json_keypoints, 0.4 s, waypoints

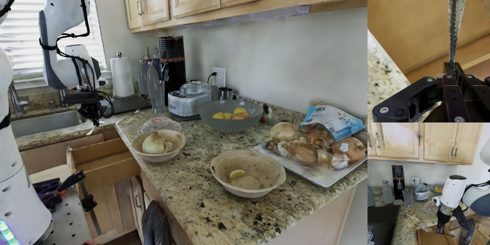R 283 502 67, 8 13 -99, -82 57 1, 6. Camera 122 -482 412, 51 78 -37, 83 -56 -5
{"arm": {"points": [273.5, 487.0, 186.0, 293.6, 495.0, 67.2, 272.0, 509.8, 67.5]}}

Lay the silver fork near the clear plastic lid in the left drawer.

{"arm": {"points": [245.1, 471.7, 37.2, 266.5, 479.2, -81.0, 252.2, 493.2, -81.0]}}
